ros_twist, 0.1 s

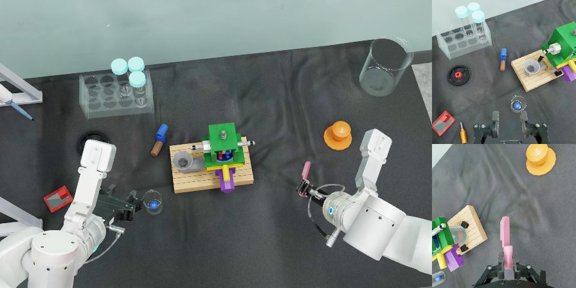R 446 -147 111, 58 16 -80, -40 -80 -45, 12. L 446 203 174, 66 -27 -71, -38 -93 0, 32. Camera 86 69 1083, 44 -5 -90, -11 -99 0

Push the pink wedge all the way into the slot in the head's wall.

right_twist: {linear: {x: -0.053, y: 0.091, z: 0.013}, angular: {x: 0.15, y: -0.03, z: 0.34}}
right_gripper: {position: 0.000}
left_twist: {linear: {x: 0.000, y: 0.000, z: 0.000}, angular: {x: 0.00, y: 0.00, z: 0.00}}
left_gripper: {position: 0.032}
